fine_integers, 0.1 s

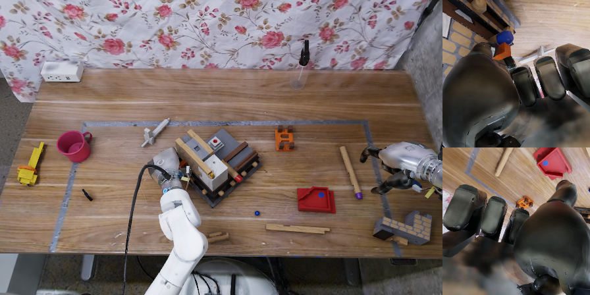R 468 -382 271, -3 26 -97, -99 -11 0, 70, tips -6 -132 242, -7 -217 242, 9 -150 145, 31 -152 139, 49 -153 126. L 579 116 97, 39 -26 -88, 64 77 6, 10, tips -29 161 221, -29 183 221, -17 159 128, 3 163 122, 21 171 111. Camera 109 -12 1041, 49 1 -87, 2 -100 0
46775,-38236,27077,-21965,19697,2877,7039,-569,-13177,24195,-686,-21729,24193,901,-14966,14486,3063,-15235,13863,4944,-15255,12595,57914,11587,9683,9238,25008,-1501,988,-2868,16150,22119,-2948,18318,22072,-1704,15870,12793,311,16255,12222,2057,17093,11079

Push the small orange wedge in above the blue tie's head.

46777,-38238,27067,-21951,19705,2879,7131,-565,-13240,24204,-677,-21706,24195,907,-14956,14497,3063,-15235,13863,4944,-15255,12595,57892,11673,9674,9241,25002,-1492,2091,-3060,15727,22350,-2976,18406,22108,-1704,15870,12793,311,16255,12222,2057,17093,11079
